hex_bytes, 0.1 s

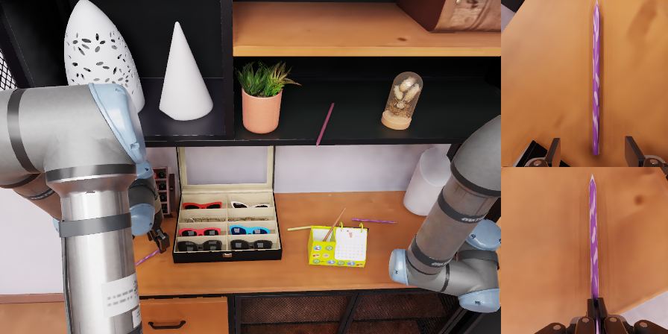R 568 903 599, 13 94 32, 93 0 -37, 6. L -275 903 683, 1 100 1, -67 0 74, 62. Camera 947, 1 65 76, 100 -2 0

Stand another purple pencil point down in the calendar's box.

800800800800800800FFE7F97FC7FD8008008004A1
